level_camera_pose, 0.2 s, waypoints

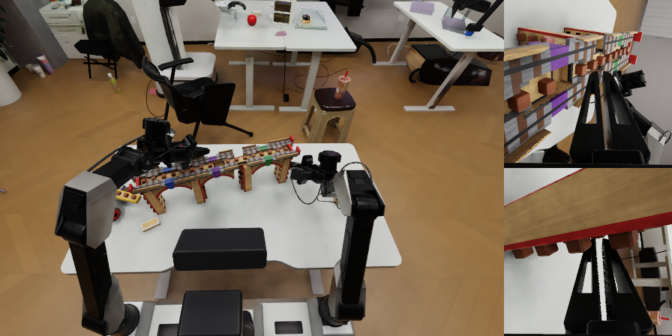R 168 719 598, -65 34 68, 15 -82 56, 5. L -149 567 526, 71 47 53, 42 -88 21, 3. Camera 804, 1 78 63, 100 -1 0
R542680400435534568515418556005 L463642382571547553542412521003

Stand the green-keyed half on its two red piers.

R538680398432534565514419557005
